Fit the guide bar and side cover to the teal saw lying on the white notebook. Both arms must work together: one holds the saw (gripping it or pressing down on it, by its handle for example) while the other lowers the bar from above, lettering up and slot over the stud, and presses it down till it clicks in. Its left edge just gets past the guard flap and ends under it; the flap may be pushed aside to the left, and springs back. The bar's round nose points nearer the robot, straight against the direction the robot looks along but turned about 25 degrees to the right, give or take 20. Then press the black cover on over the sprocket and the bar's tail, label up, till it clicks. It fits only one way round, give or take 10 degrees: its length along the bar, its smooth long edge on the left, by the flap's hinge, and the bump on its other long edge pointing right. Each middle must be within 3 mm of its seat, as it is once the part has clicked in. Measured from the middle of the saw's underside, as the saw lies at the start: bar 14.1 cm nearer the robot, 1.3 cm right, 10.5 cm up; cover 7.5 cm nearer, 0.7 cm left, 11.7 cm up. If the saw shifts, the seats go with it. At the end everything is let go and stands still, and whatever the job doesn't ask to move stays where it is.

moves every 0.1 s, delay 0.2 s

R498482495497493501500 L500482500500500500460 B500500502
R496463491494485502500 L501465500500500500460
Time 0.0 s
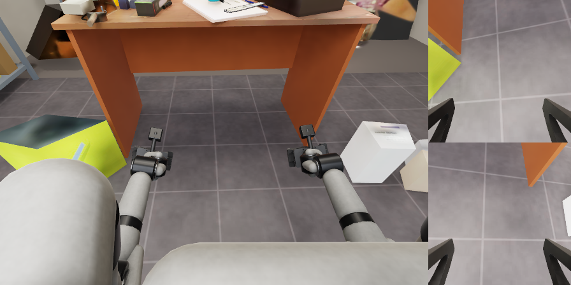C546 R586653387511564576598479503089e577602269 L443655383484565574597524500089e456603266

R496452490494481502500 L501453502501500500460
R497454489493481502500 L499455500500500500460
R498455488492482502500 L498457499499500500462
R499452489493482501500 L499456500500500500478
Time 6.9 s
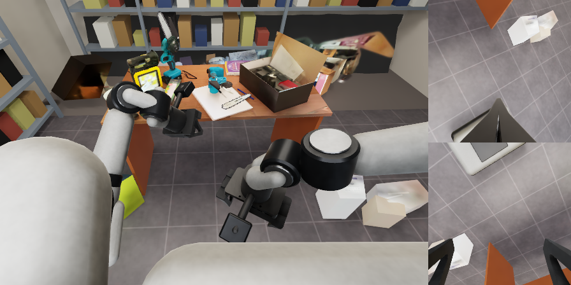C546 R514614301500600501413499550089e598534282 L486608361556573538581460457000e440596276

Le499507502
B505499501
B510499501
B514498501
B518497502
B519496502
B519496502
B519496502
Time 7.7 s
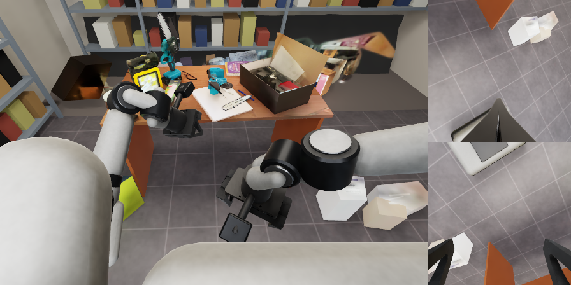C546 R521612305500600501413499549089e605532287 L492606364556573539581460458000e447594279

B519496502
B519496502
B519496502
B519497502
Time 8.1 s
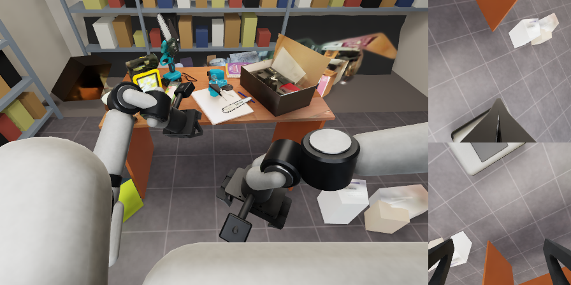C546 R520613299500600501413499549089e604532281 L492607358556573538581460458000e446594273

B519497502
B519497502
B520496503
B520496502
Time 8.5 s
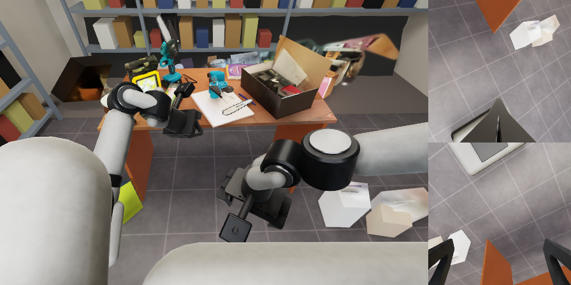C546 R520614306500600501413499549089e604534288 L492608365556573538581460458000e446596280

B520496502
B519496502
B519496502
B519496503
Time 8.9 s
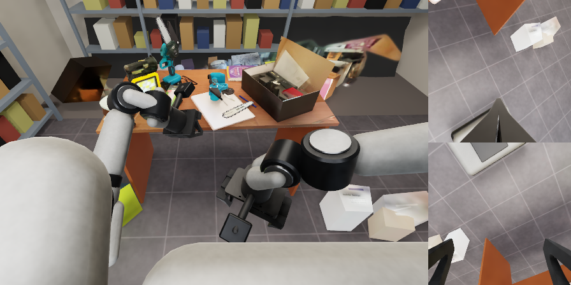C546 R521613305500600501413499550089e605533286 L494607364557573538581460457000e447595280

B519496503
B519496503
B519496502
B519497502
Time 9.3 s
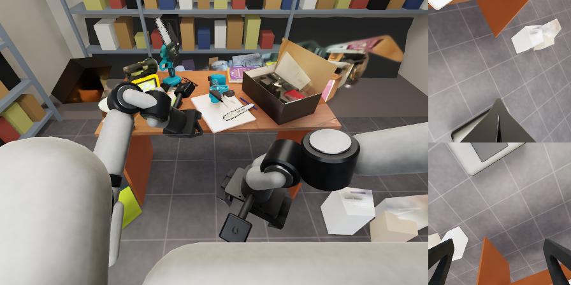C545 R519611303500600501412499547089e603531287 L490605362555573539582460459000e445593276

B519497502
B519497502
B519496502
B519496502
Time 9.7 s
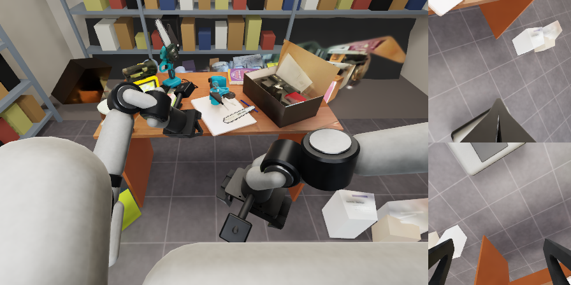C545 R520617303500600501412499548089e605536287 L492610363556573539582460458000e447598277

B520496502
B520496502
B520496502
B519496502
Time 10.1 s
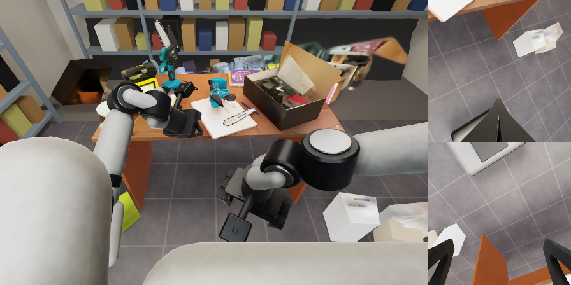C546 R520611304500600501413499549089e604531287 L492605364556573538581460458000e446593279

B519496502
B519496503
B519496503
B519496502
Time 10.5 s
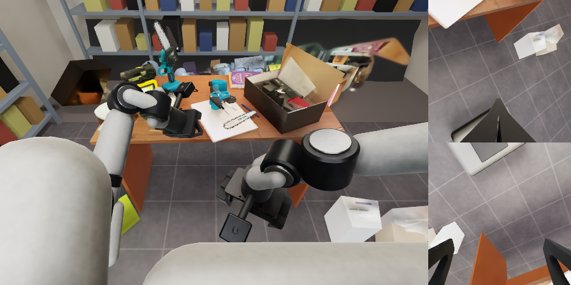C546 R514612307500600501413499549089e598531289 L487606366556573538581460457000e440593281

B519497502
B519497502
B519497502
B519496502
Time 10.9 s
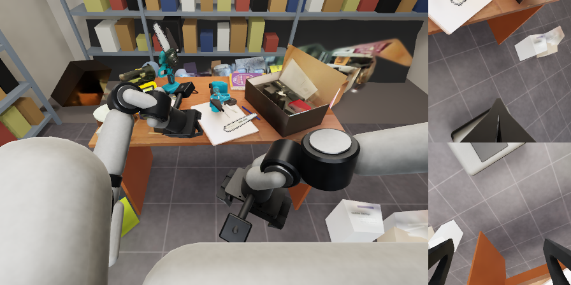C545 R518611305500600501413499549089e602530287 L490604364556573538581460458000e444592279

B519496502
B519496502
B520496503
B520496503
